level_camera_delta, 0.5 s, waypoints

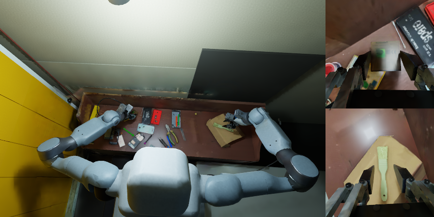R 434 1206 347, -33 94 12, 35 0 94, 38. L -222 1282 457, 30 85 43, 82 0 -58, 52. Camera 1331, 0 93 36, 100 0 0

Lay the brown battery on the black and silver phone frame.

R500500500500500500501 L504495312500510500488
